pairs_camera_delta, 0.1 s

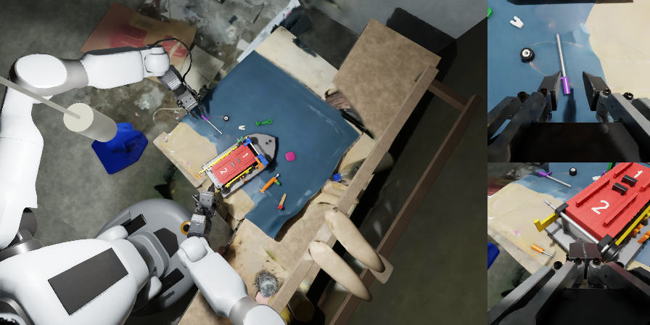R -124 89 1018, 13 -68 72, 99 16 -2, 0. L -186 -201 1079, 40 54 74, -79 61 -1, 31. Camera 1087, 0 -13 -99

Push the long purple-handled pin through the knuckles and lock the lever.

R: position x=+0 y=+0 z=+0 rotation rx=+0.0 ry=+0.0 rz=-0.1 | L: position x=-6 y=-12 z=+6 rotation rx=-1.5 ry=-1.0 rz=-3.3 grip=-1
